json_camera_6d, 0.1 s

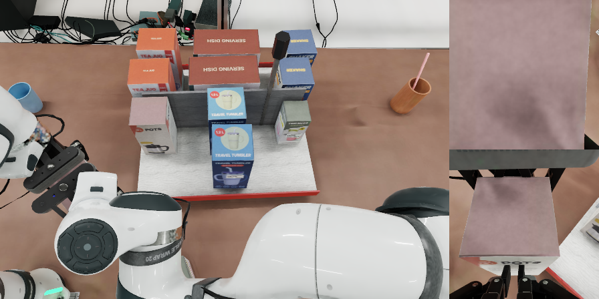R -303 137 674, -39 4 92, 69 -65 32, 14. L -394 73 740, 8 51 86, -69 65 -32, 52. Camera 926, 2 -44 -90
{"right": {"position": [-0.303, 0.137, 0.674], "rotation": [-0.609, -0.760, -0.228, 0.691, -0.649, 0.318], "gripper": 0.014}, "left": {"position": [-0.394, 0.073, 0.740], "rotation": [0.718, 0.569, -0.401, -0.691, 0.648, -0.319], "gripper": 0.052}}

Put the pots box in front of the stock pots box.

{"right": {"position": [-0.290, 0.102, 0.660], "rotation": [-0.664, -0.687, -0.296, 0.576, -0.722, 0.384], "gripper": 0.014}, "left": {"position": [-0.364, 0.056, 0.730], "rotation": [0.801, 0.477, -0.362, -0.593, 0.719, -0.363], "gripper": 0.052}}
